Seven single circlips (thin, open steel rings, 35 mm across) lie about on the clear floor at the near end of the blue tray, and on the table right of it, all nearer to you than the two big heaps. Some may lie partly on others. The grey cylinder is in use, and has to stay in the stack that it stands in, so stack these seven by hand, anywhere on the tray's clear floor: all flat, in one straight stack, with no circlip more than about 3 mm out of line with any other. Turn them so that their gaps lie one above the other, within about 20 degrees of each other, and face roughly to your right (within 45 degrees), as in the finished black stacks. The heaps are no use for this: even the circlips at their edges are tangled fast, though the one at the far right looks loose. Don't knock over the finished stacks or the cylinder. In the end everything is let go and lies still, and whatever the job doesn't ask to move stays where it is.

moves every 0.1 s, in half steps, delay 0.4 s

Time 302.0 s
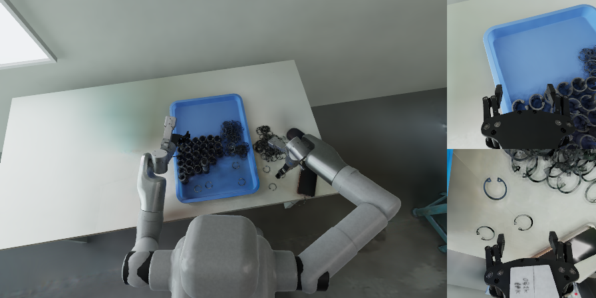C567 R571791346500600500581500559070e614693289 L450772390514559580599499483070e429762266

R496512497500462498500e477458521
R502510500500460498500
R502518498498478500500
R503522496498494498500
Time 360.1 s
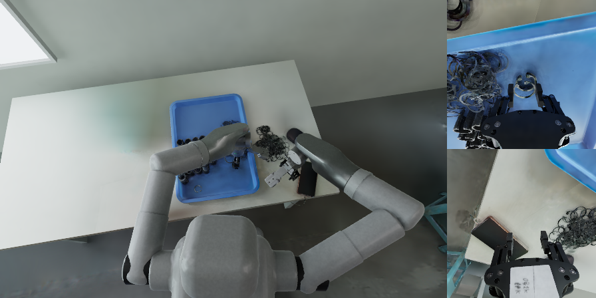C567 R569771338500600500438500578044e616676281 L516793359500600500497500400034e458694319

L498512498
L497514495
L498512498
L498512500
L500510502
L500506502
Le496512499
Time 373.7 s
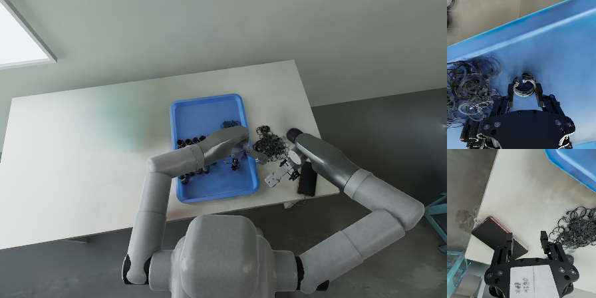C567 R569771338500600500438500578044e616676281 L515796358500600500481500402034e452702319

hold
hold
hold
L500502498
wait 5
L500500498500498500514
L500500498500498500509
L500500500500500500506
hold
hold
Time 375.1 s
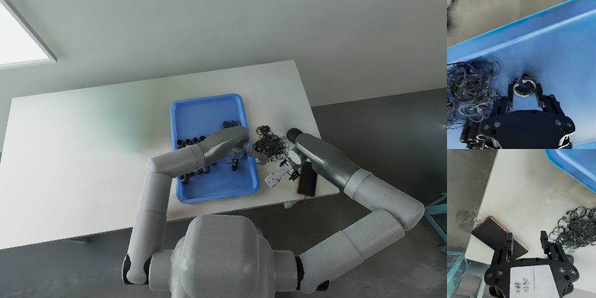C567 R569771338500600500438500578044e616676281 L515796358500600500481500402036e453703319

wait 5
L502500500
L504500501
L504506501
L502512498
L500510498
L500510498
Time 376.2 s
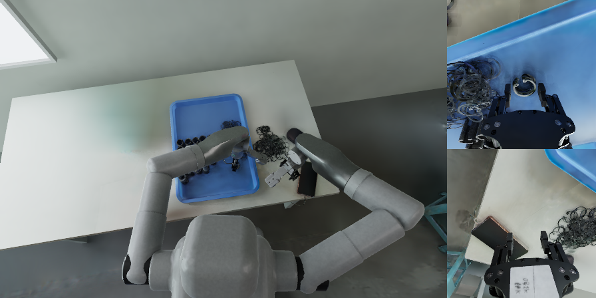C567 R569771338500600500438500578044e616676281 L515796358500600500481500402043e453703319

L500512500
L500510500
L500508500
L500504500
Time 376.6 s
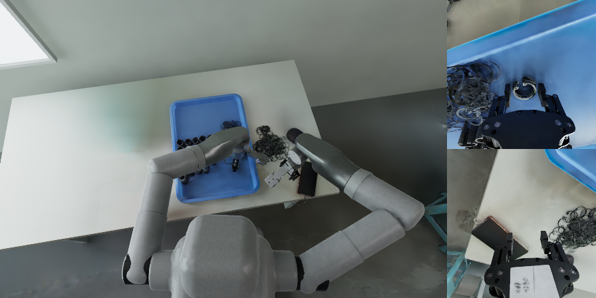C567 R569771338500600500438500578044e616676281 L516798358500600500481500402043e454704319

hold
hold
hold
L500502498500500500495
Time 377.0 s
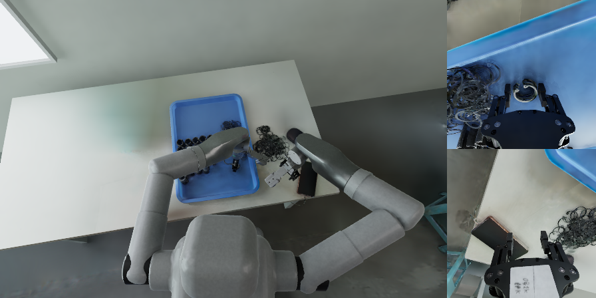C567 R569771338500600500438500578044e616676281 L516799358500600500481500402043e454704318

L500502498500500500495
L500500500500500500495
L500500500500500500495
L500500500500500500495
L500500500500500500495
L500500500500500500495
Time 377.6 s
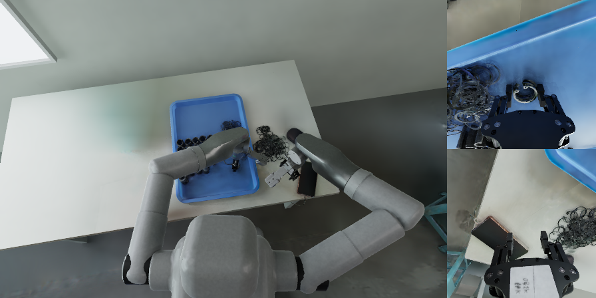C567 R569771338500600500438500578044e616676281 L516799358500600500481500402039e454705318

L500500500500500500495
L500500500500500500495
L500500500500500500508
hold
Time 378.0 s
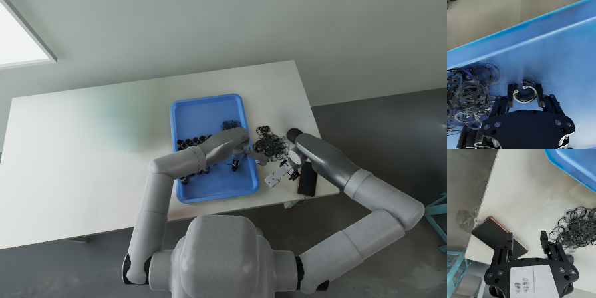C567 R569771338500600500438500578044e616676281 L516799358500600500481500402035e454705318

hold
hold
L500500500500500500514
L500500500500500500508
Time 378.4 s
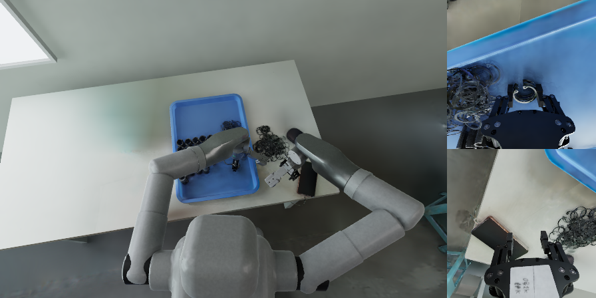C567 R569771338500600500438500578044e616676281 L516799358500600500481500402035e454705318

hold
hold
hold
hold
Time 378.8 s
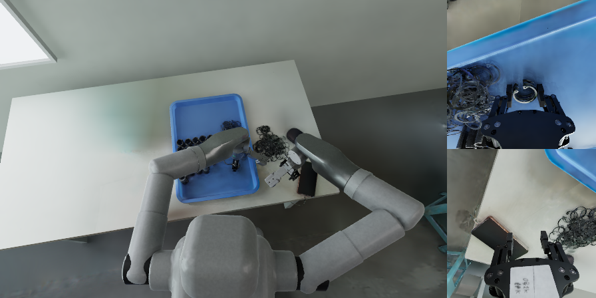C567 R569771338500600500438500578044e616676281 L516799358500600500481500402041e454704318

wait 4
L498476500
L498452498
L496454501500516500500
L496466501500534500500
L490478500500540500500
L490480500502540500500
